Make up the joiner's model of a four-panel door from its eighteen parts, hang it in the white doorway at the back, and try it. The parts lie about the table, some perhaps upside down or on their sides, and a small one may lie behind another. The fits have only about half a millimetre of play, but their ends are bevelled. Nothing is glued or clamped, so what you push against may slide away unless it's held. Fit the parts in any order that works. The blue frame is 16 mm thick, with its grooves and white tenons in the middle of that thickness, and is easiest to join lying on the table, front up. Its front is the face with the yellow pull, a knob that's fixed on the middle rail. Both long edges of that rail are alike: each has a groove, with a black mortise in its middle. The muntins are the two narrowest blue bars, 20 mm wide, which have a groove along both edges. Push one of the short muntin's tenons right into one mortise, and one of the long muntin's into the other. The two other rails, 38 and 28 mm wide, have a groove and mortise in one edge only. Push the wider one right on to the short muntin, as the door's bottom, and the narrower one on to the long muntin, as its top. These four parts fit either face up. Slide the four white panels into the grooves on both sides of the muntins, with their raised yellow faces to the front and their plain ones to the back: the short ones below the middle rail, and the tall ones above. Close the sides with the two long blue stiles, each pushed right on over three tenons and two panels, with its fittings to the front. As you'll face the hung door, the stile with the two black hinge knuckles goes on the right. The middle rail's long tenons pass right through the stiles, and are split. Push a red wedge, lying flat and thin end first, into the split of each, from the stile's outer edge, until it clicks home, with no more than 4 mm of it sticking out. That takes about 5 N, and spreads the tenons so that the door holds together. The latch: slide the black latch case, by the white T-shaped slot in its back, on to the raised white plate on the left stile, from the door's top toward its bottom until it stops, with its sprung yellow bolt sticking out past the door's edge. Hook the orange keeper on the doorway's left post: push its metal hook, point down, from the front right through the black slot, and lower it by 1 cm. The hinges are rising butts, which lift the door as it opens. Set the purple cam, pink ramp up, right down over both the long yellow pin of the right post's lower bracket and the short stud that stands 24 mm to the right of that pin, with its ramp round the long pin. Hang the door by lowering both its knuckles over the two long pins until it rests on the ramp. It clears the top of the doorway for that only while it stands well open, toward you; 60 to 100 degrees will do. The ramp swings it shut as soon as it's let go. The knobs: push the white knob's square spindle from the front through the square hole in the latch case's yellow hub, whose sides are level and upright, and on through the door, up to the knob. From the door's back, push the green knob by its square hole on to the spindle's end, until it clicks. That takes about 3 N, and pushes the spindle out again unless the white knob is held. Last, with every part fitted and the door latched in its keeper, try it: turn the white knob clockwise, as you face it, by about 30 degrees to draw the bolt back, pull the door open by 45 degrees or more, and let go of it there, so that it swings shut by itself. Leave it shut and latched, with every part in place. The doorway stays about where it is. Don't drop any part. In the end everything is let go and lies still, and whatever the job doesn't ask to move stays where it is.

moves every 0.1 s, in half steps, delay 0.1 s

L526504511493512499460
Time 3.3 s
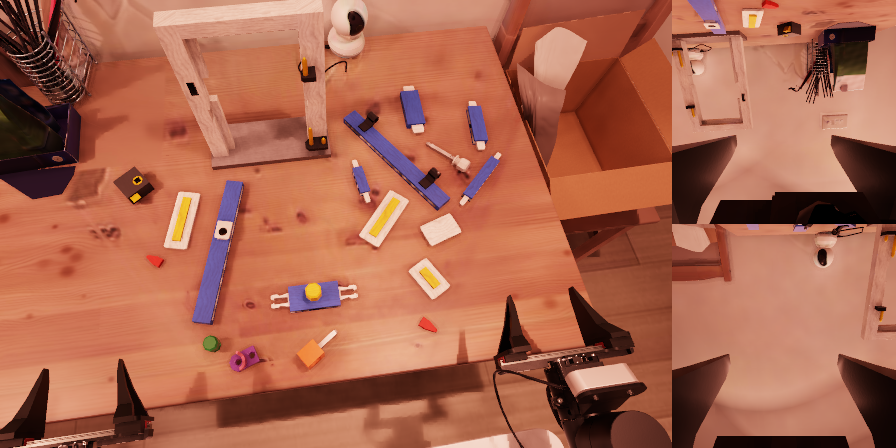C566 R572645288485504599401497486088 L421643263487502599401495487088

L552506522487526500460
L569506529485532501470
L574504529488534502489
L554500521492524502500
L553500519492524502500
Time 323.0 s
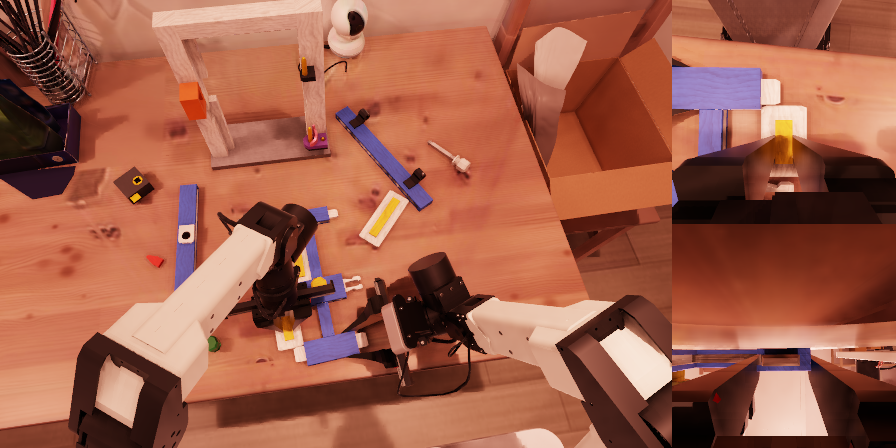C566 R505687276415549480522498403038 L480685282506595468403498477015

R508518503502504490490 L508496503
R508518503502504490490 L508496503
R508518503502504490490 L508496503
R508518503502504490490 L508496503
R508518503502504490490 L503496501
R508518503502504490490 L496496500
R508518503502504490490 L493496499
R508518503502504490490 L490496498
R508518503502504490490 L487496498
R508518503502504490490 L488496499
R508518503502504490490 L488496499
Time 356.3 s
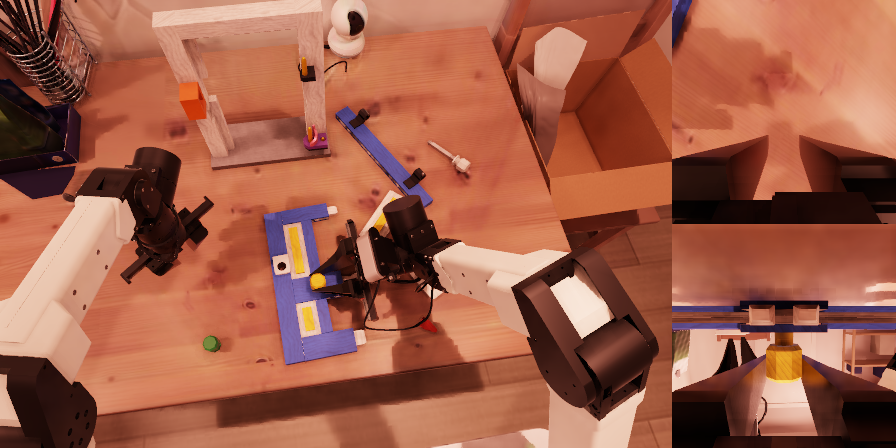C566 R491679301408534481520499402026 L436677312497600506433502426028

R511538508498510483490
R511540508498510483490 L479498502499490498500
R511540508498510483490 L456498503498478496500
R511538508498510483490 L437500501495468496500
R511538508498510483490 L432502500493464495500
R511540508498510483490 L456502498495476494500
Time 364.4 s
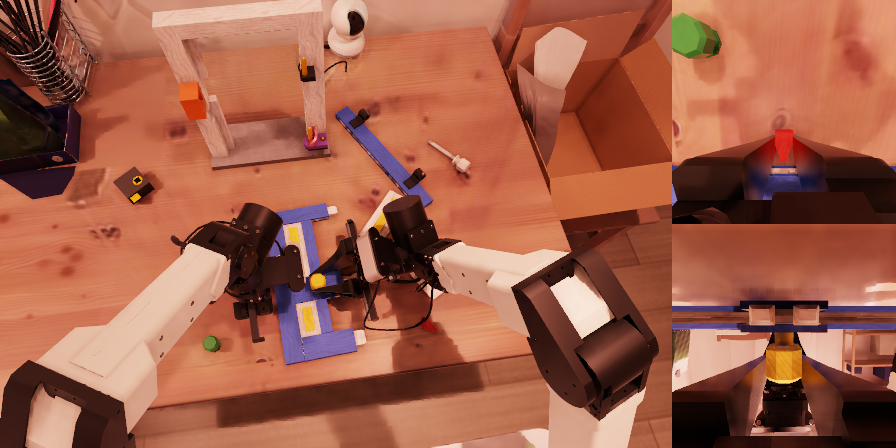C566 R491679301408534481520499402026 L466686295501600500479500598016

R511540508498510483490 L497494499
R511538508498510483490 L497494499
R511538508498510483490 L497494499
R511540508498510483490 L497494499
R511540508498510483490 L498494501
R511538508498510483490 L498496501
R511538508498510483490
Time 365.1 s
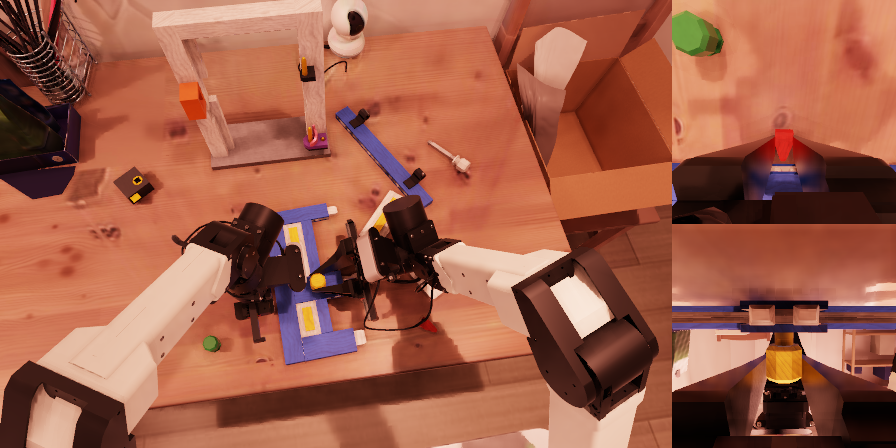C566 R491679301408534481520499402026 L466686295501600500479500598016

R511540508498510483490
R511540508498510483490
R511540508498510483490
R511538508498510483490 L503498501
R511540508498510483490 L505498502
R511540508496510484490 L508498503
R511538508498510483490 L510500502
R511538508498510483490 L511504499
R511540508498510483490 L511504499
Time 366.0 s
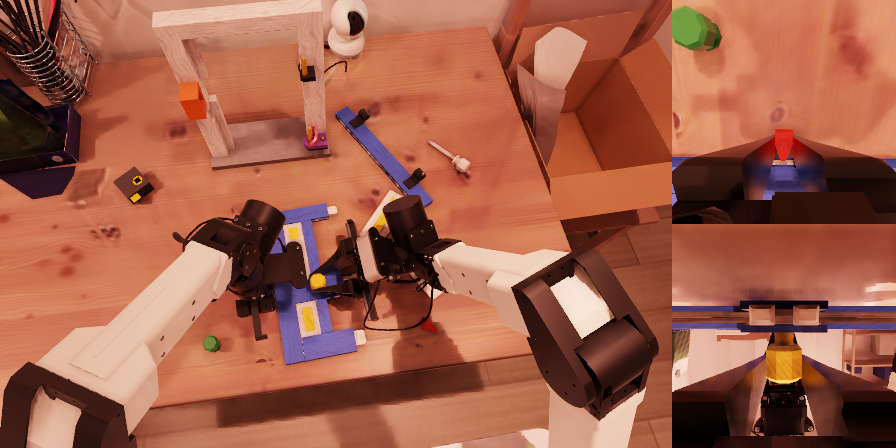C566 R491679301408534481520499402026 L467685296501600501479500598016

R511540508498510483490 L511504499
R511538508498510483490 L509504500
R511538508498510483490 L512504501
R511540508498510483490 L514504501
R511540508498510483490 L519504501
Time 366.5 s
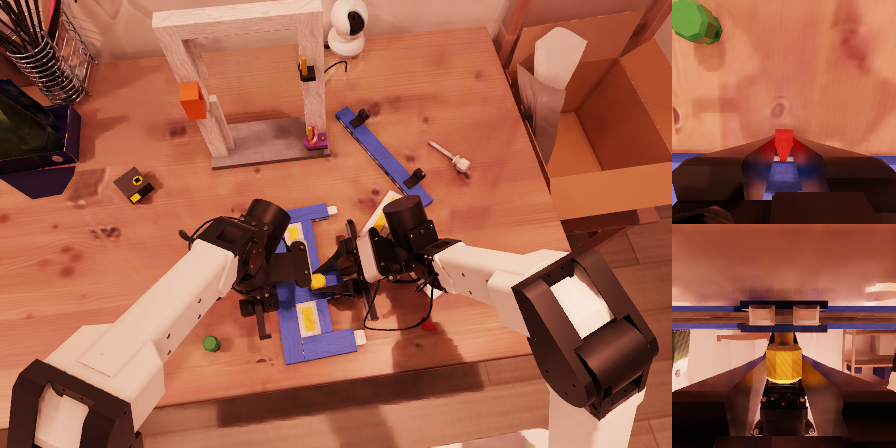C566 R491679301408534481520499402026 L468685296500600500478500598016

R511538508498510483490 L525502500499504494490
R511540508498510483490 L524502499501504493490
R511540508498510483490 L522500500501502493490
R511538508498510483490 L528500501500502491490
R511538508498510483490 L527500499500502491490
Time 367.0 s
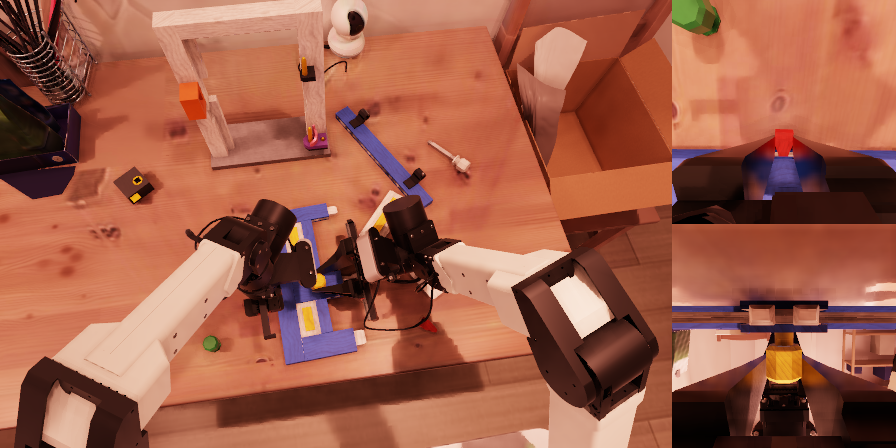C566 R491679301408534481520499402026 L470685297500600500479500598016

R511540508498510483490 L529500499499504489490
R511540508498510483490 L533500498499504489490
R511540508498510483490 L538498498499504489490
R511540508498510483490 L539498497501504488490
R511538508498510483490 L542500498500504487490
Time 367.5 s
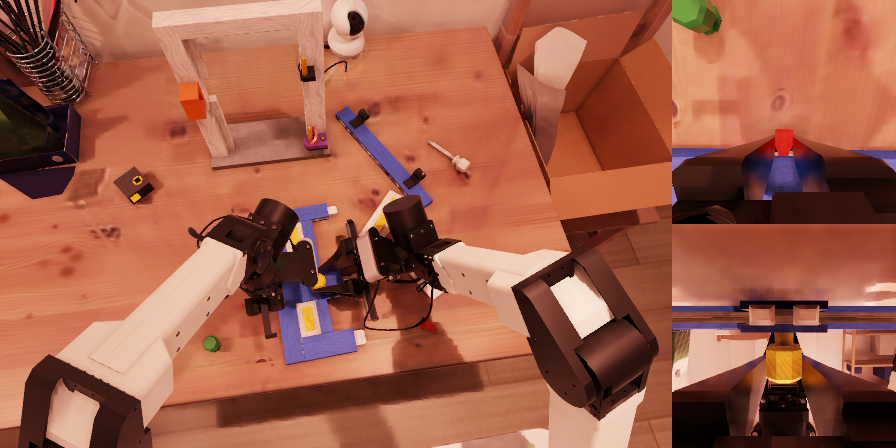C566 R491679301408534481520499402026 L470685297499600500478500598016

R511538508498510483490 L545500499499504485490
R511540508498510483490 L545498499501504484490
R511540508498510483490 L545498499501504484490
R511538508498510483490 L543498500501504484490
R511538508498510483490 L540498499501504484490
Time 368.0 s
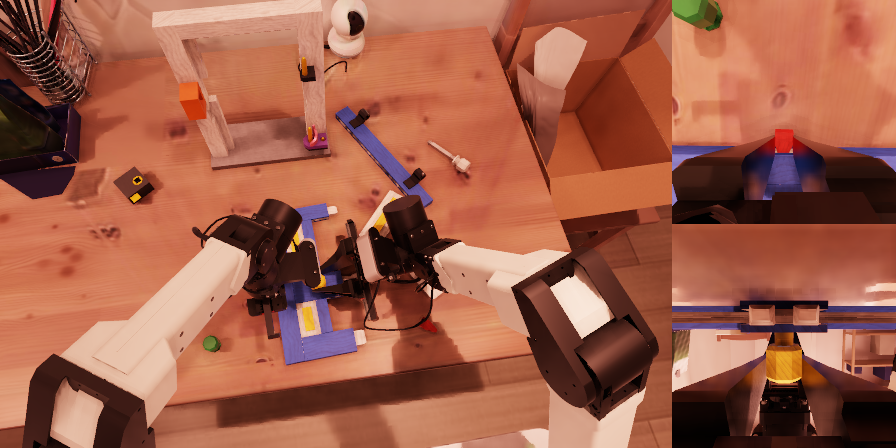C566 R491679301408534481520499402026 L471685296498600499478500598016

R511540508498510483490 L540500499501504484490
R511540508498510483490 L540498499501504484490
R511538508498510483490 L538498500501504484490
R511538508498510483490 L534498500499504485490
R511540508498510483490 L534498500499504485490
R511540508498510483490 L533498498499504485490
R511538508498510483490 L531498499500502487490
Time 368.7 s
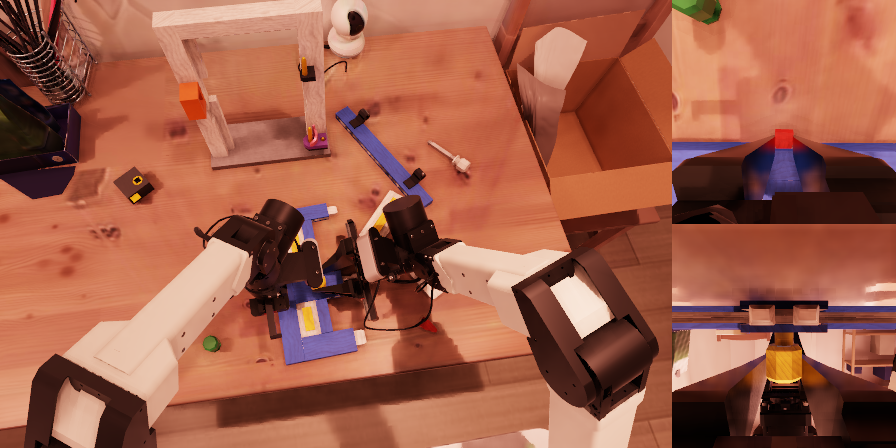C566 R491679301408534481520499402026 L472685296500600499479500598016

R511538508498510483490 L531498499500502487490
R511540508498510483490 L513500500500502491490
R511540508498510483490 L501500502500500496490
R511538508498510483490 L492500502501500497490
R511538508498510483490 L494500501500500500514
R511540508498510483490 L494500501500500500507
R511540508498510483490 L494500501
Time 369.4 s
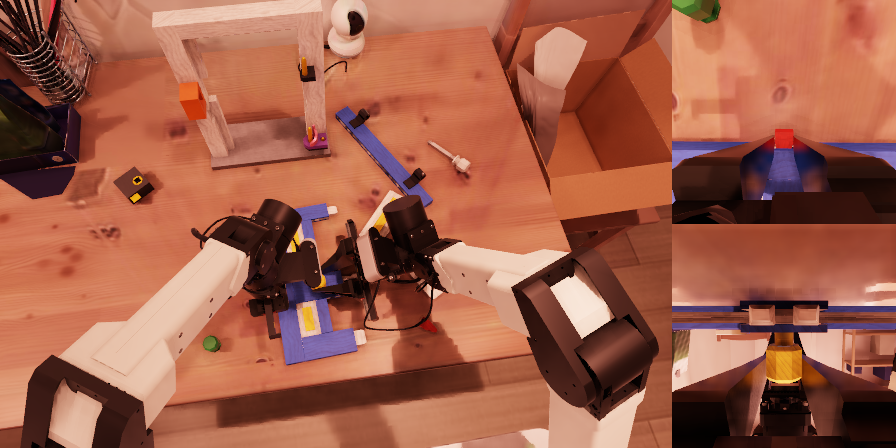C566 R491679301408534481520499402026 L472685297501600500479500598021

R511538508498510483490 L495502498
R511538508498510483490 L494502501
R511540508496510484490 L494502501
R511540508498510483490 L494502501
R511538508498510483490 L486504499
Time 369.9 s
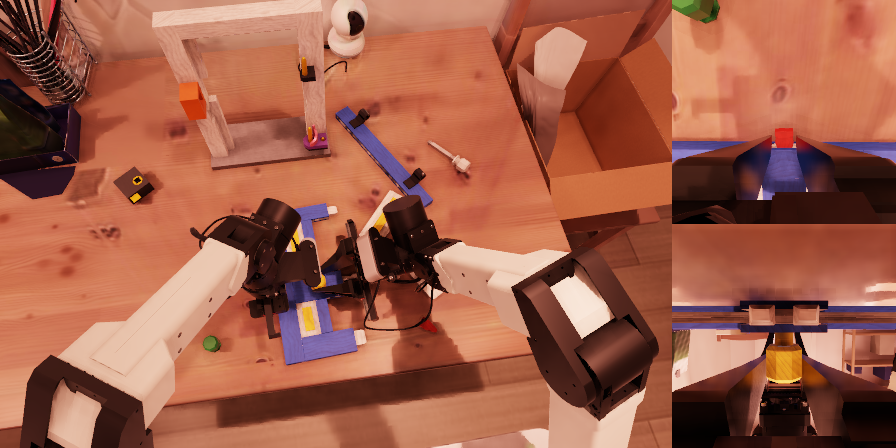C566 R491679301408534481520499402026 L472685297502600500479501598023

R511538508498510483490 L480504497
R511540508498510483490 L476504497
R511540508498510483490 L471504497501500506500
R511538508498510483490 L471504497499500507500
R511538508498510483490 L471504497499500507500
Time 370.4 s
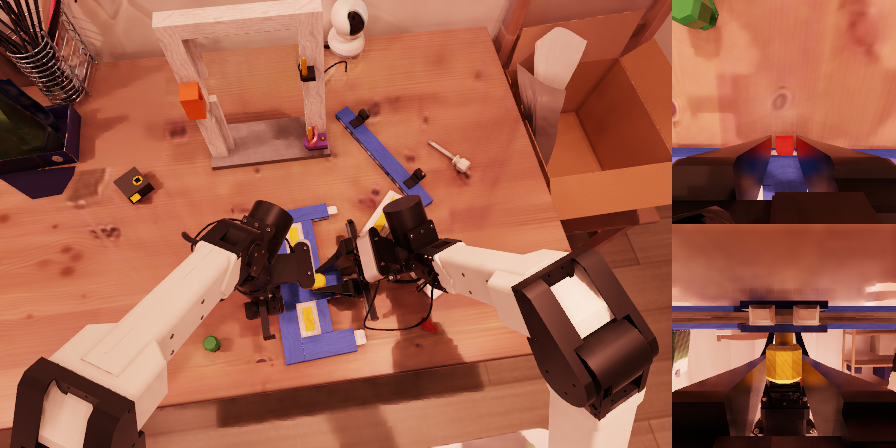C566 R491679301408534481520499402026 L471686296504600500479501598023

R511540508498510483490 L473502496499500507500
R511540508498510483490 L478502498499500507478
R511538508498510483490 L481502499501500506478
R511538508498510483490 L484502499501498506486
R511540508498510483490 L484502499499498507486
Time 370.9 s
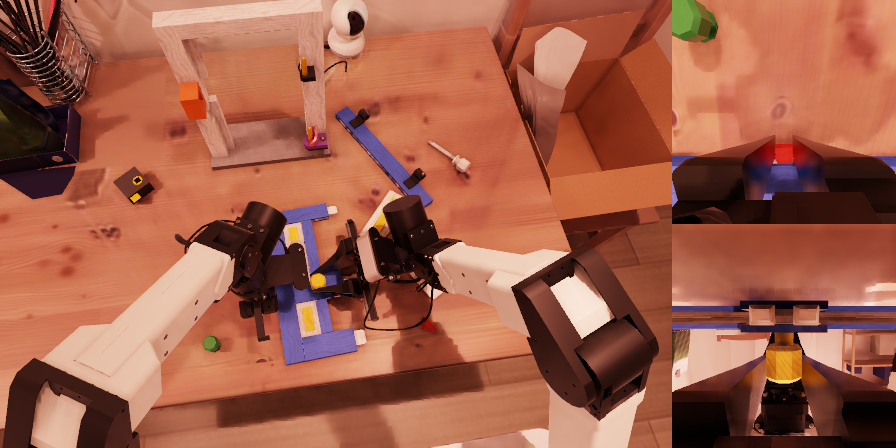C566 R491679301408534481520499402026 L469686296504600500480501598015

R511540508498510483490 L484502499499498507486
R511538508498510483490 L484502499499498507490
R511538508498510483490 L486502499499498507490
R511540508498510483490 L487502498499500507490
R511540508498510483490 L492502497
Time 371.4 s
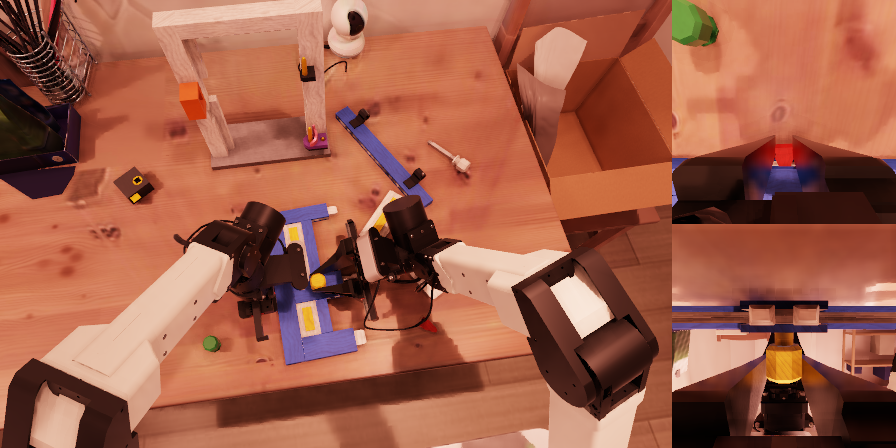C566 R491679301408534481520499402026 L468686296503600500479501598015

R511538508498510483490 L495502498
R511538508498510483490 L495502498
R511540508498510483490 L495502498
R511540508498510483490 L495502498
R511538508498510483490 L495502498
R511538508498510483490 L496502500
R511540508498510483490
R511540508498510483490
R511540508498510483490
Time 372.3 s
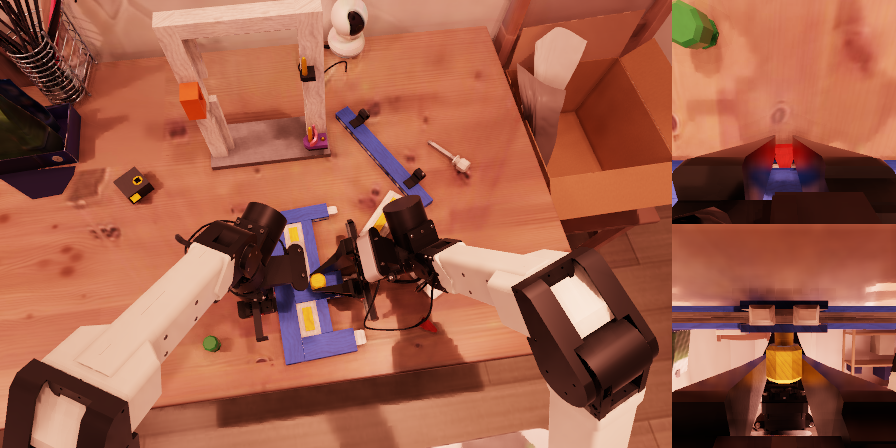C566 R491679301408534481520499402026 L468686296501600500480500598015

R511538508498510483490 L499502498500500500514
R511540508498510483490 L499500498500500500507
R511540508498510483490
R511538508498510483490 L514494504501500493500
R511538508498510483490 L515494503501500493500
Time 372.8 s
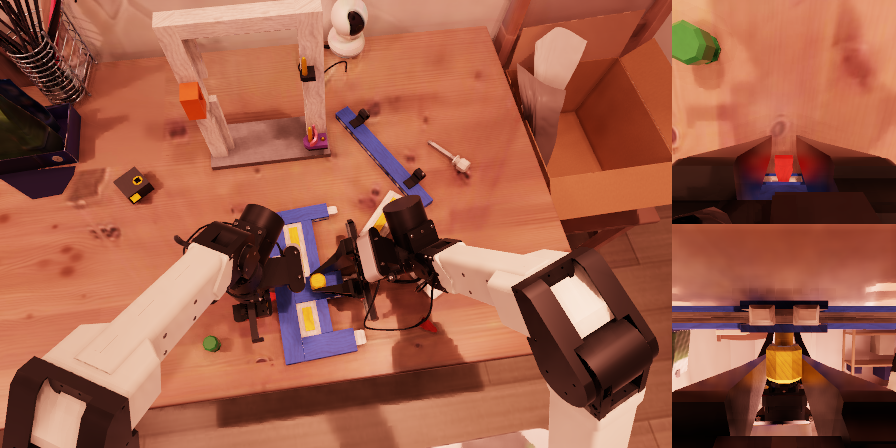C566 R491679301408534481520499402026 L465687296498600500479500598022

R511540508498510483490 L512496501
R511540508498510483490 L507498501
R511538508498510483490 L498498501
R511538508498510483490 L490500498
R511540508498510483490 L487500498
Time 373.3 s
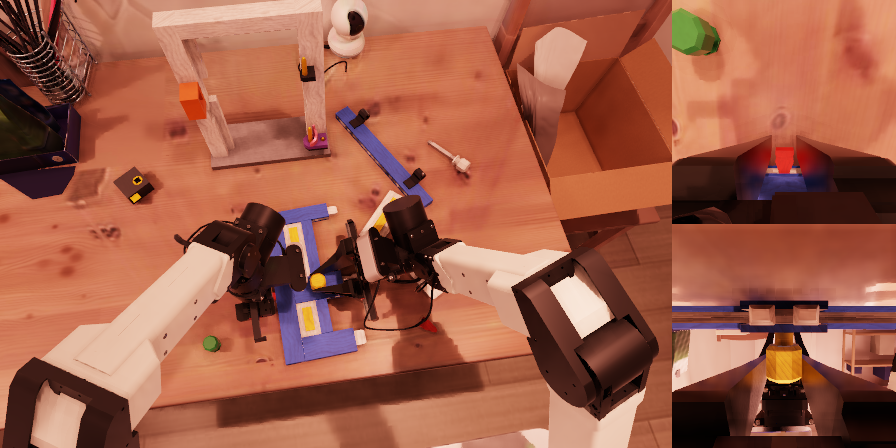C566 R491679301408534481520499402026 L466687295500600500479500598022

R511540508498510483490 L491500500
R511538508498510483490
R511538508498510483490 L499498503502500499478
R511538508498510483490 L498498501500500500478
R511540508498510483490 L498498501500500500491
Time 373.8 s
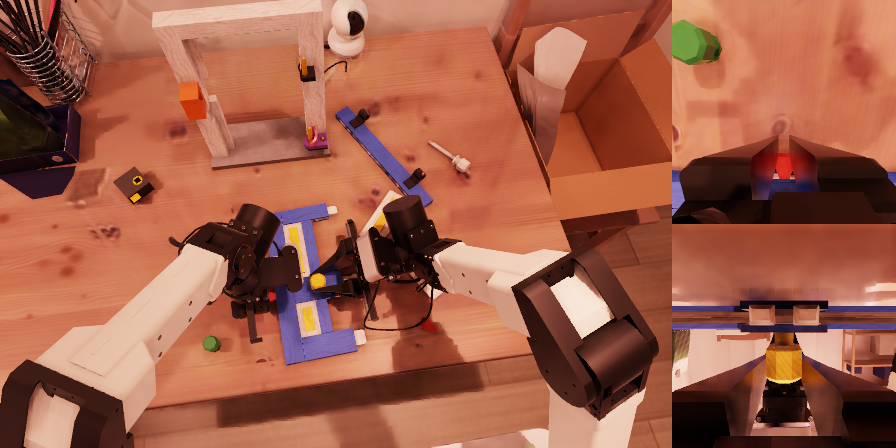C566 R491679301408534481520499402026 L465687295500600500479500598005

R511540508498510483490
R511538508498510483490
R511540508498510483490
R511540508498510483490
R511538508498510483490
R511538508498510483490
R511540508498510483490
R511540508496510484490
R511538508498510483490
R511538508498510483490
R511540508498510483490
R511540508498510483490 L507500501
R511538508498510483490 L513500502
R511538508498510483490 L517502502
R511540508498510483490 L518504500
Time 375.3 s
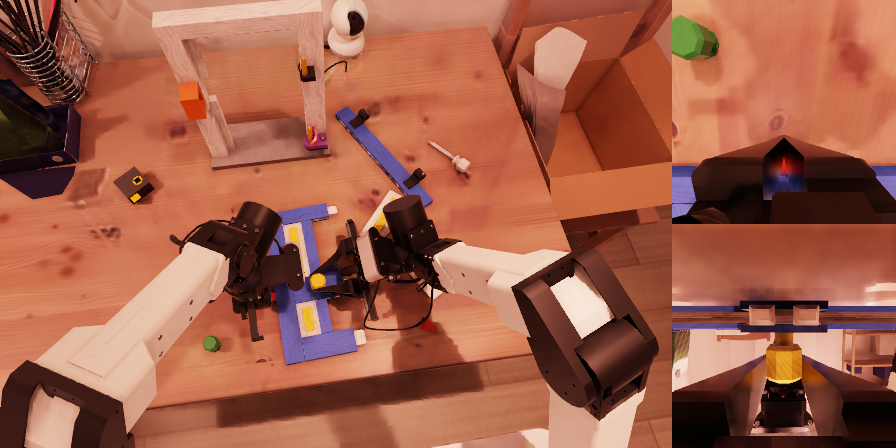C566 R491679301408534481520499402026 L466686296501600501479500598000

R511540508498510483490 L513504500
R511538508498510483490 L518504500499500498500
R511540508498510483490 L525504500500500496500
R511540508498510483490 L527502499501502493500
R511538508498510483490 L531502499500502491500
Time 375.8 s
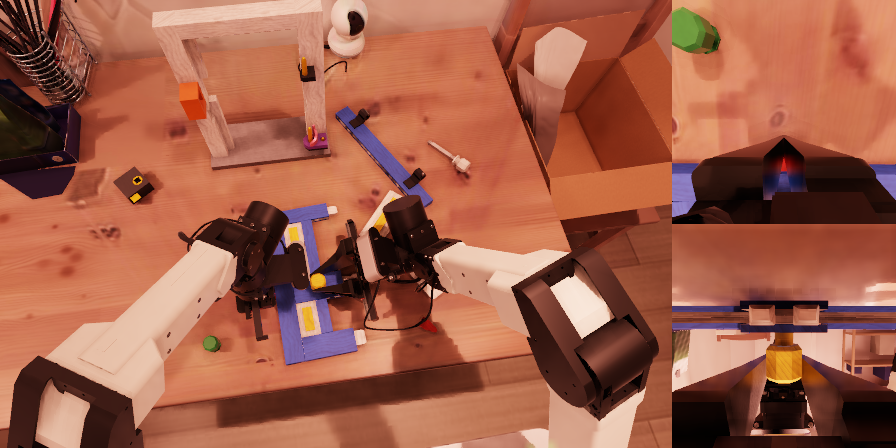C566 R491679301408534481520499402026 L467686296498600500479500598000

R511538508498510483490 L538502500501502488500
R511540508498510483490 L543502500500502487500
R511540508498510483490 L543502500500502487500
R511538508498510483490 L546502501501502484500
R511538508498510483490 L553502502501504484500
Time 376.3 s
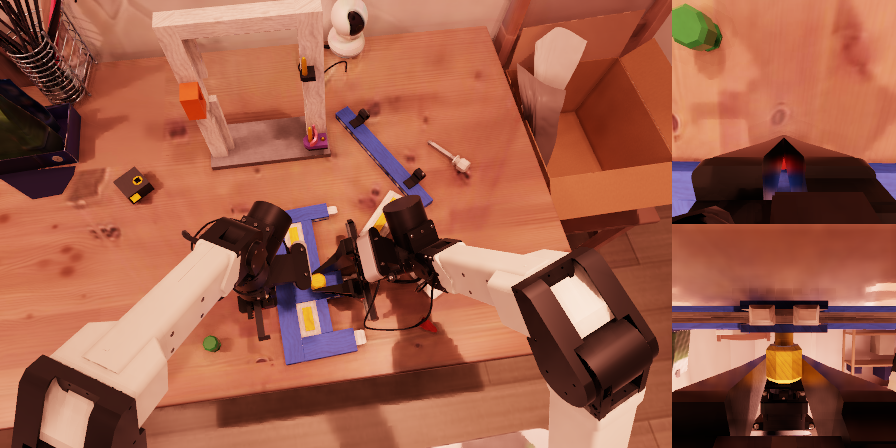C566 R491679301408534481520499402026 L467686296497600499479500598000

R511540508498510483490 L554502503501504481500
R511540508498510483490 L558502503501504481500
R511538508498510483490 L565502504500504479500
R511538508498510483490 L570502504502504478500
R511538508498510483490 L574502504503504476500
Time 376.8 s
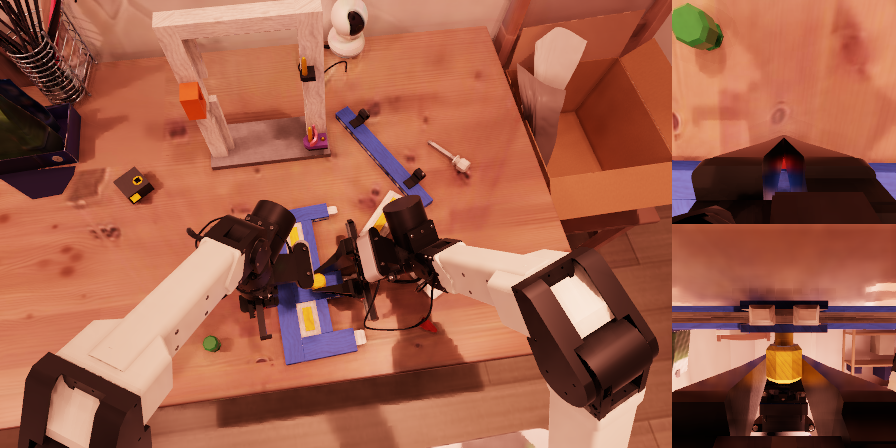C566 R491679301408534481520499402026 L468686296495600498478501598000

R511540508498510483490 L579502504502504474500
R511540508498510483490 L582502505501506472500
R511538508498510483490 L579502504503506471500
R510538506498510483490 L576502503502506470500
R510540506498510483490 L559502501501504477500
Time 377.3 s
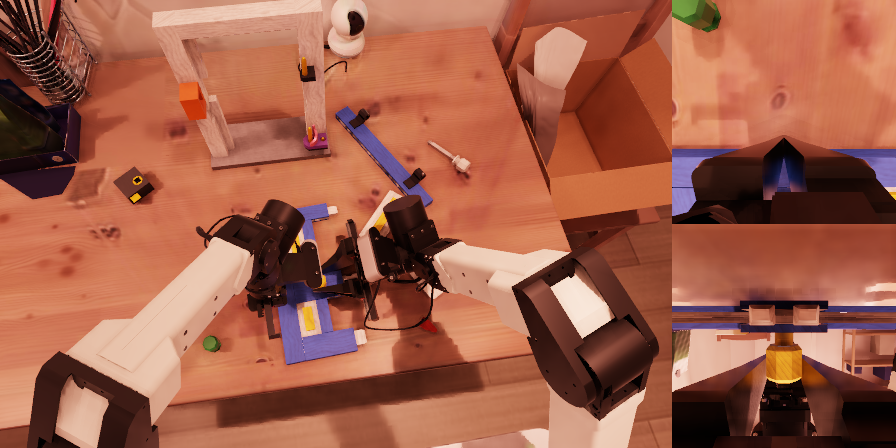C566 R491679301408534481520499402026 L472686297497600499480500598000

R510540506498510483490 L549502499499502480500
R508538507498510483490 L549502499499502480500
R508538507498510483490 L549502499500502479500
R510540506498510483490 L549502499500502479500
R510538506498510483490 L549502499500502479500
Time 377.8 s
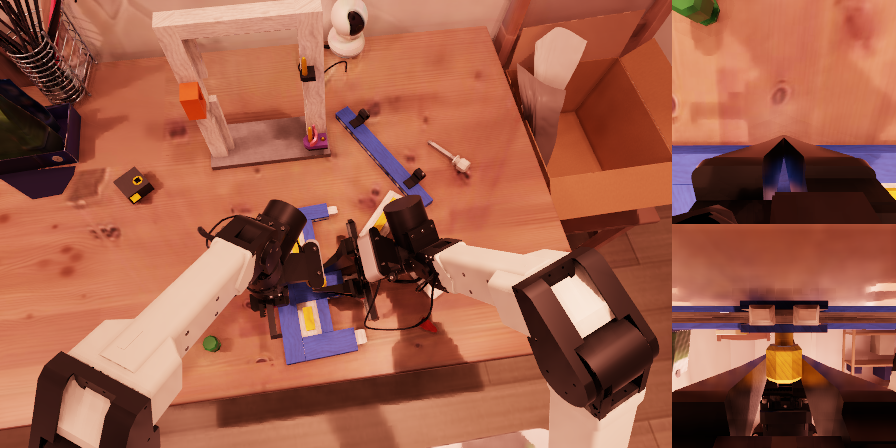C566 R491679301408534481520499402026 L472686297498600499480500598000

R508538507498510483490 L534502500500502482500
R510540506498510483490 L522500500501502484500
R510540506498510483490 L515500499500500487500
R508538507498510483490 L508500498500500491500
R508538507498510483490 L504500498
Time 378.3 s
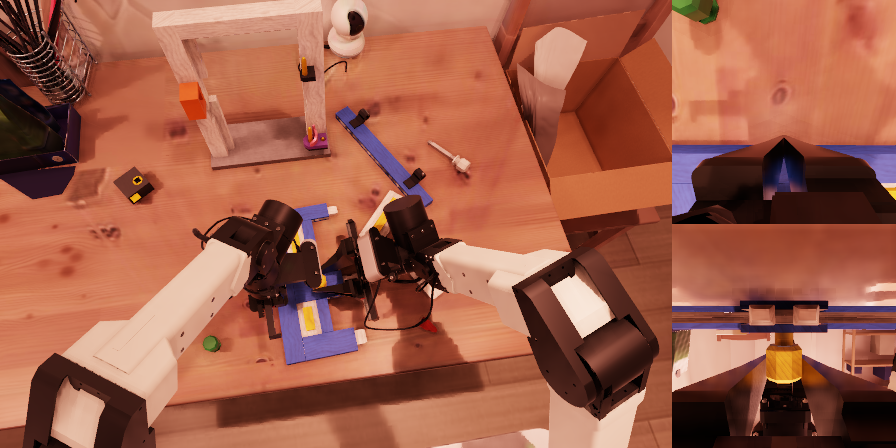C566 R491679301408534481520499402026 L472686297501600500479500598000

R510538506498510483490 L497500499501500497500
R510540506498510483490 L491500500
R508540507498510483490 L487500500502500504500
R508538507498510483490 L486502503
R510538506498510483490 L490502503
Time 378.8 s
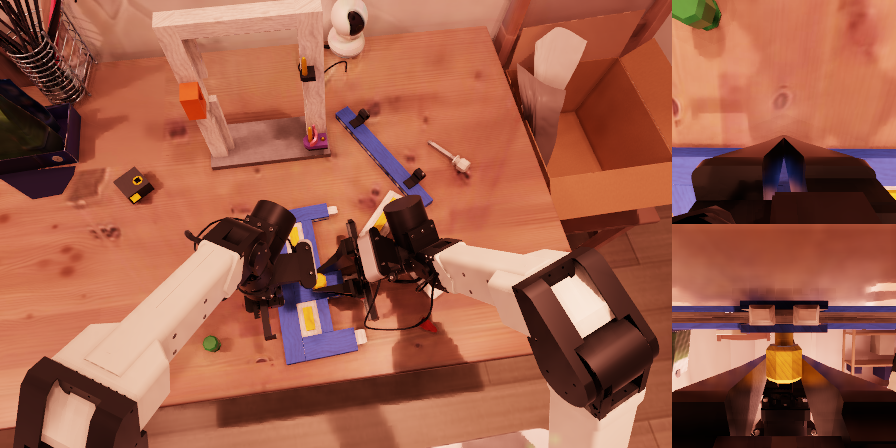C566 R491679301408534481520499402026 L471686296502600500479501598000

R510540506498510483490 L493502504
R508540507498510483490 L496500502
R508538507498510483490
R508538507498510483490
R510540506498510483490
R508538507498510483490
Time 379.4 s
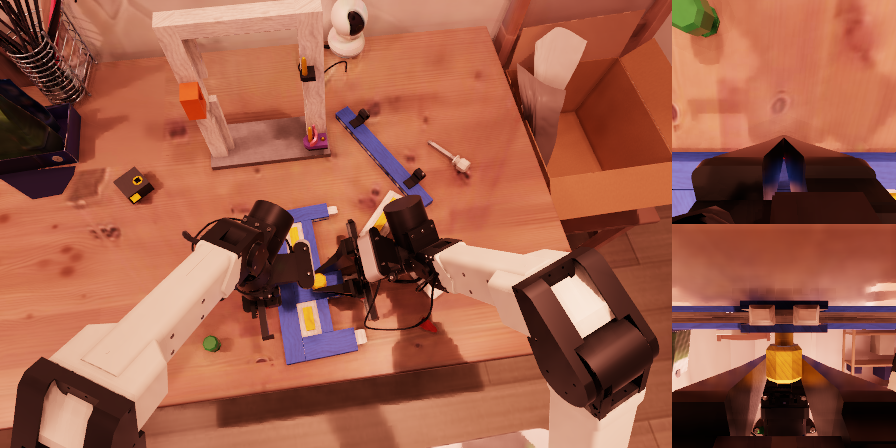C566 R491679301408534481520499402026 L470686296501600500479500598000

R508538507498510483490
R510540506498510483490
R506518503498506492490
R503496501500500500490
R504498498499500498514
R504500498499500498514
R503502501499500498512
R501496502
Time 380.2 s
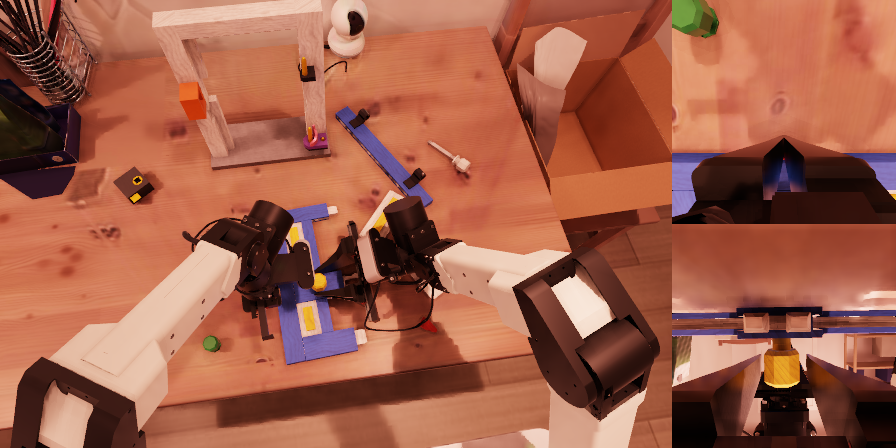C566 R491680300408536481519498402037 L470686296501600500479500598000

R500494500
R501494502
R499494503
R508470503 L497476499
R519448501 L495450498
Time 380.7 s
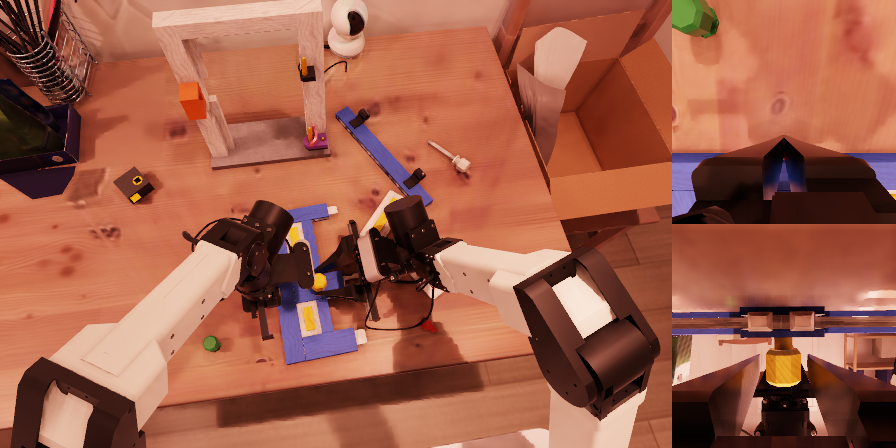C566 R492679301408536481519498402038 L470685296501600500479500598000

R527430504503504501500 L505452504502496490500
R531428504505510497500 L515470508503492480500
R529444503504512495500 L523486508502492478500
R534450505505516493500 L527488513505492475500
R540448504507522492500 L530488514506492472500
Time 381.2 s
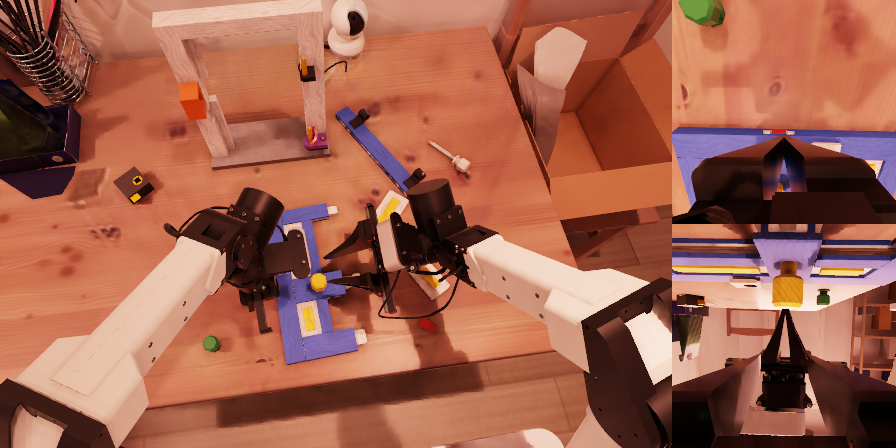C566 R498664302408537488514503401038 L472678298511599504476499597000

R543442504507524492500 L529488516506490472500
R545444504508528494492 L532484517507492471500
R550448501507530492492 L532482517507492469500
R546452501508526494495 L529482516507494471500
R546454496506526495500 L529478516507494471538
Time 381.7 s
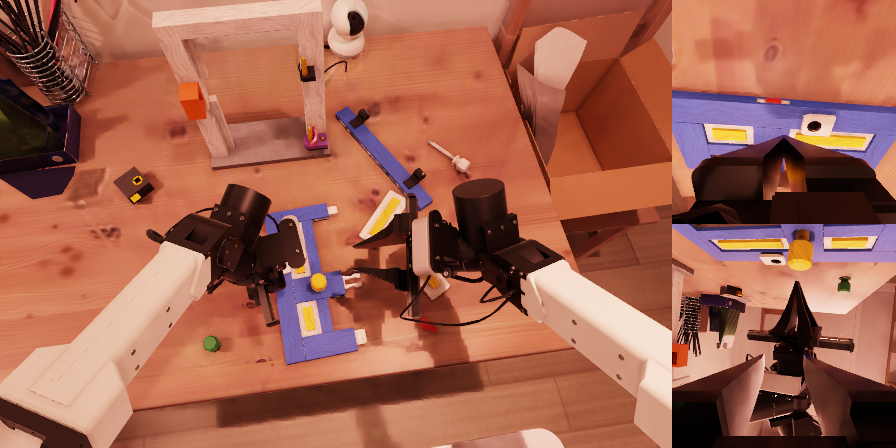C566 R508650303409541509495511401032 L478675301531595510470500596000

R552456491504528495500 L529474516507494469538
R547456491505528497500 L527474517507496469528
R540452486494518501500 L526476516507496471508
R535446477481510508500 L527476513507498471500
R532440470476506510500 L525474514507498469500
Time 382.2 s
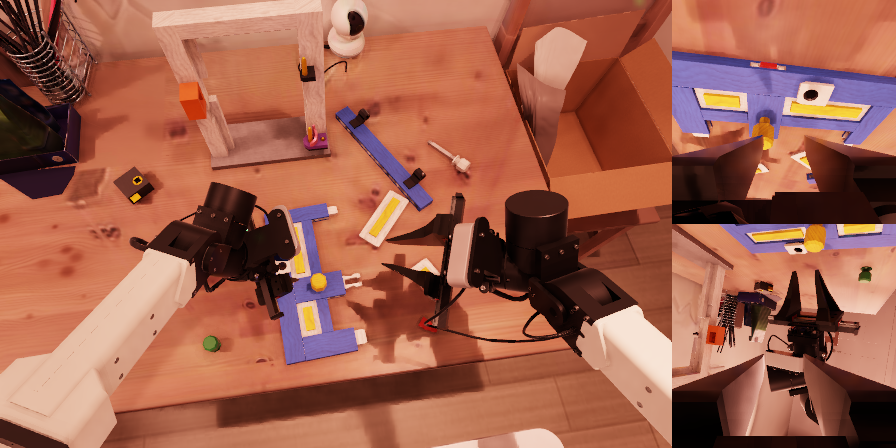C566 R518638300413543525479514403031 L483670304549586516467501594038

R525436462474502511500 L524484515507500469500
R522436457473500512500 L523494513507500469500
R521440455472500515500 L523498513507500471500
R520492483476510506500 L523498510509502466500
R520540508478520496500 L524500508513504461500
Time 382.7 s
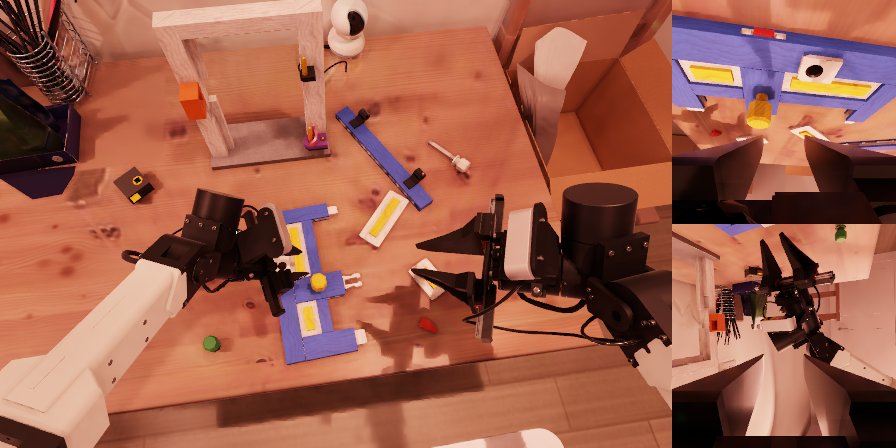C566 R525625293410539521475494403031 L487669306566572521467503594038

R515544515485518492500 L516496505510504472500
R512544523493518490500 L513490502510504477500
R512554527499520489500 L510494497508506476500
R515570533497524486500 L510496493507506471500
R509540525500516491500 L508494498506504481500
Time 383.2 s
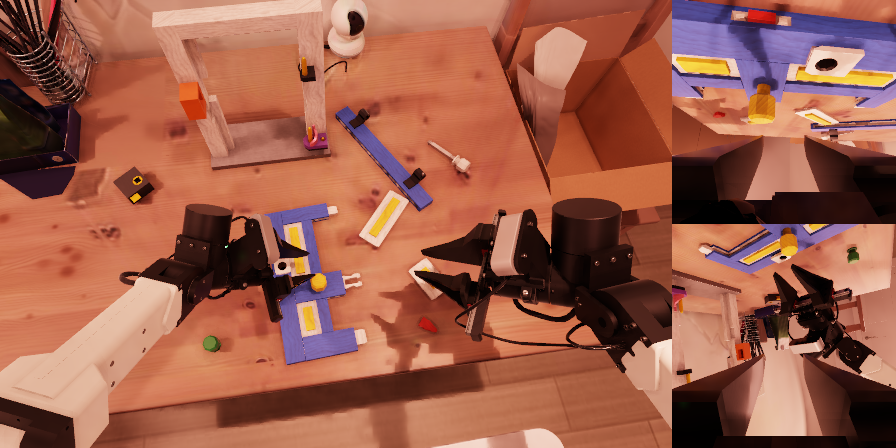C566 R529637296417548529461486409031 L490670306580555523471503596038

R510540524500516491500 L507492492508506480500
R515554524500520491500 L505494484508508477500
R520570526498526488500 L503492480509510475500
R525568525500528487500 L509500486508510477500
R526564524501528488500 L512510489507508483500
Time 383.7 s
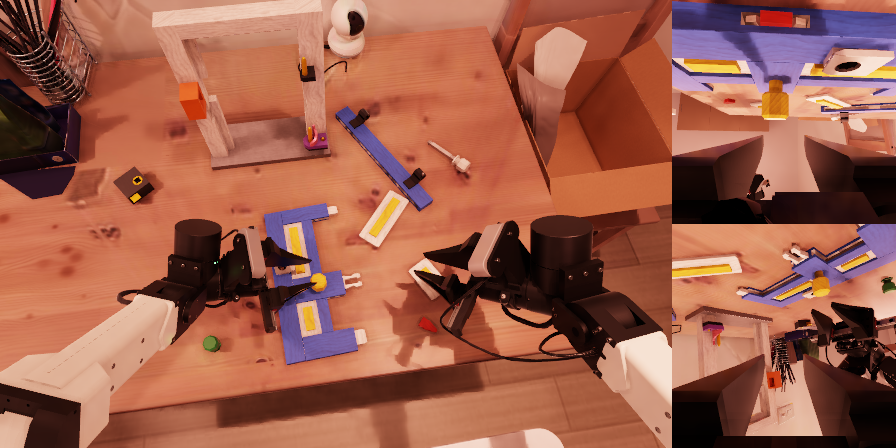C566 R532652300427556539447488416031 L491670302589540521476502597038

R526560523502526490500 L512516489505506488500
R528558519503528489500 L508506494503504492500
R531556515503530489500 L505498497
R530548514502528490500 L502496499
R526538511503524494500
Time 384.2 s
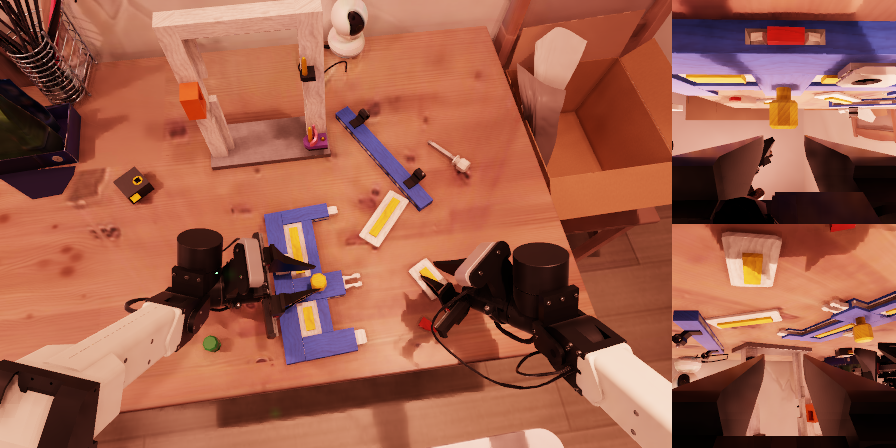C566 R539668302442564551430493429031 L492672301592534519479501598038

R523530508504520495500
R518524509504516495500
R514518509504514495500
R510512506504510498500
R505510506504506500500
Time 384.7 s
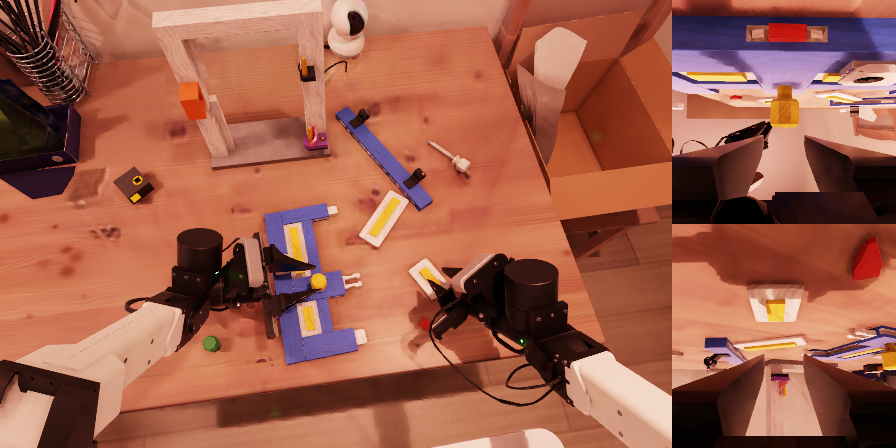C566 R544676303452566558422497438031 L492672301592534519480501598038

R502510508
R503510510503504501500
R503510510
R502510508502506499500
R501508506504506498500
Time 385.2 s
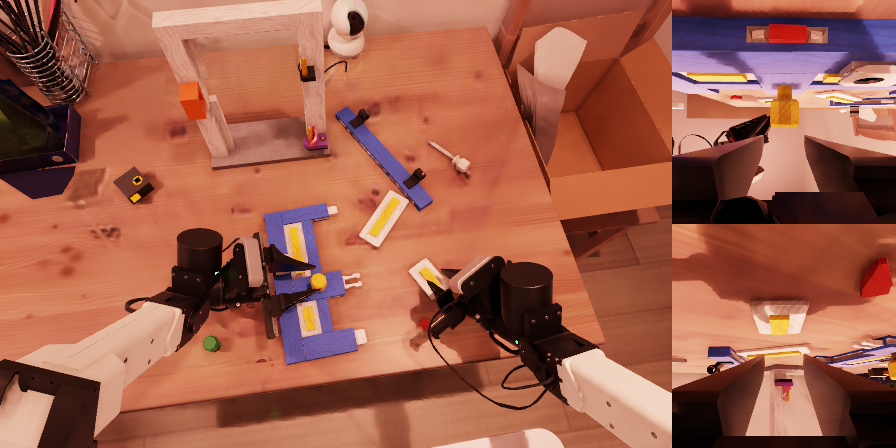C566 R544679304453566559421498439031 L492672301592533519480501598038

R503502505
R503498505
R502496504
R502496504
R502496504
R502496504
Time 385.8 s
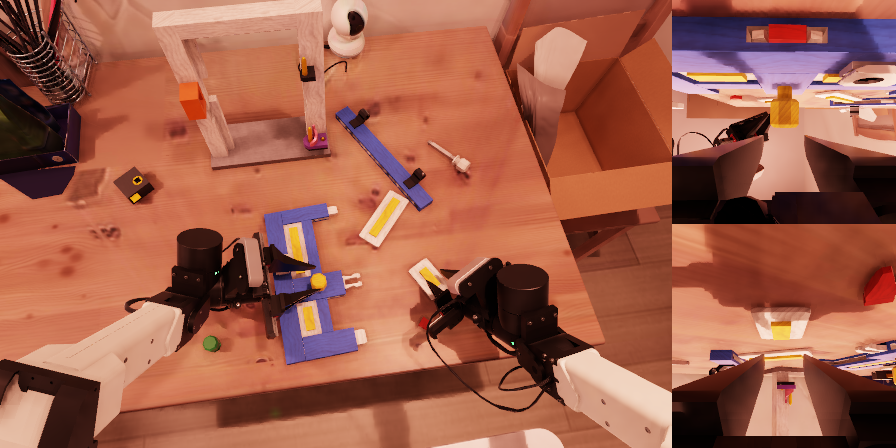C566 R544680304455566560420499440031 L492672301592533519480501598038

R502496504
hold
hold
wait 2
R497510504 L505512502
R496518505 L508522503
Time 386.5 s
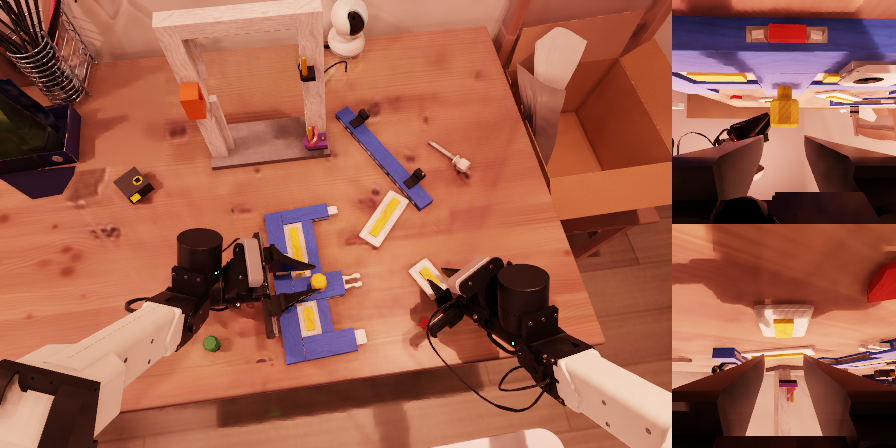C566 R544680304455565561419499441031 L492672301592533519480501598038

R496522505 L510524502
R496520505 L510520502
R496518505 L508520503
R496516505 L508520503
R496514505 L506516503
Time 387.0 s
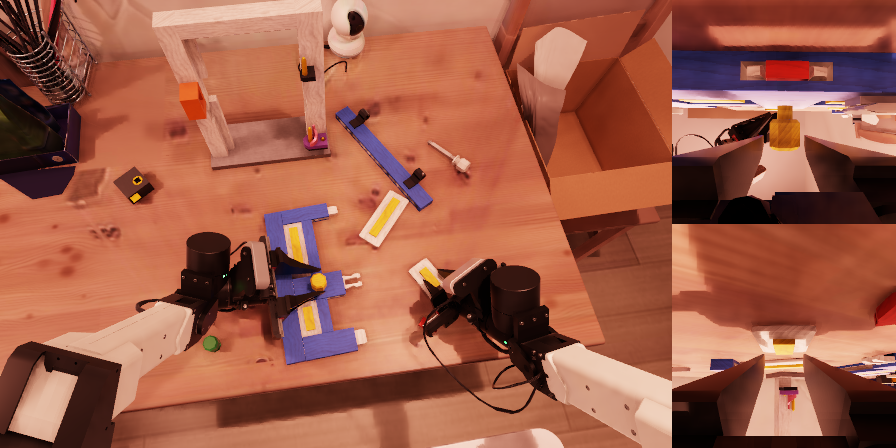C566 R544684305455566561419499441031 L494677301593533518480502598038

R497512504 L504510503
R498510501 L501506502
R500508500 L501504502
R499506498498500501469 L501504502501500502463
R499502498498500501469 L501504502501500502463
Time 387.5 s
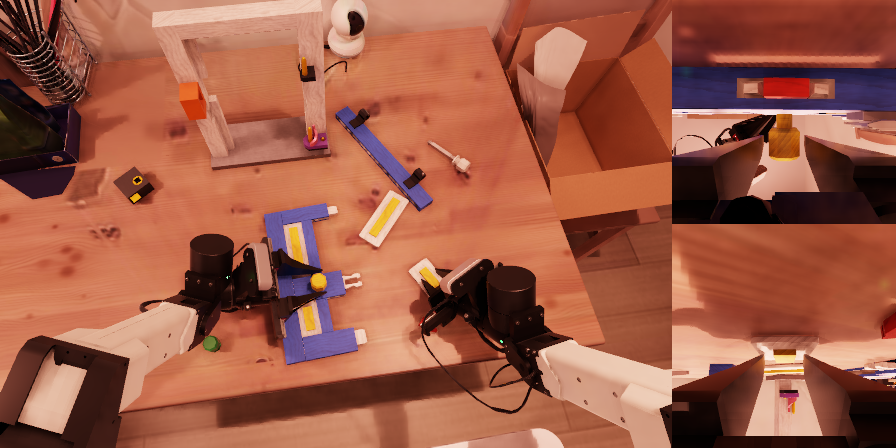C566 R543686306455565561419499441025 L495679301593533518480501598032

R499504498498498501482 L502504499501500502476
R501504497498498501486 L502504499501500502476
R498504496498498501486 L500502500501500502476
R498504496499498498486
R499504498 L498510501500496504490
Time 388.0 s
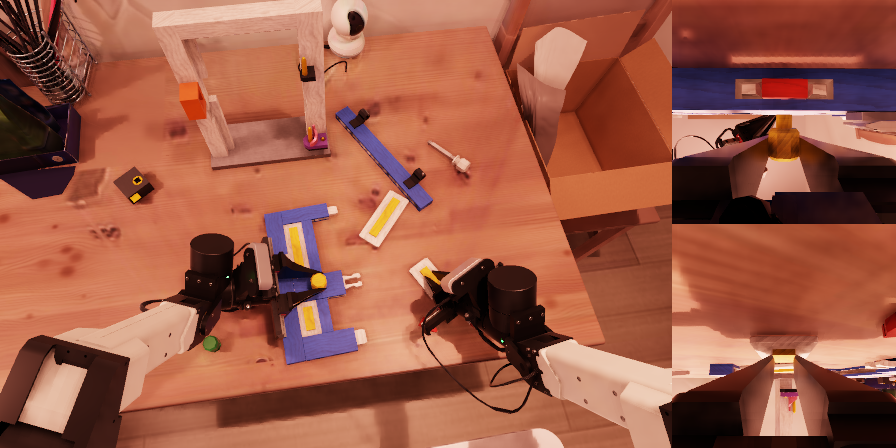C566 R543686306455565561419499441015 L495679301593533518481501598026

R499504498 L496516502498494505490
R501504497 L495520503497494506490
R501504497 L494524505493492508490
R500504496 L490530507492490511490
R500504496 L489534508493488513490
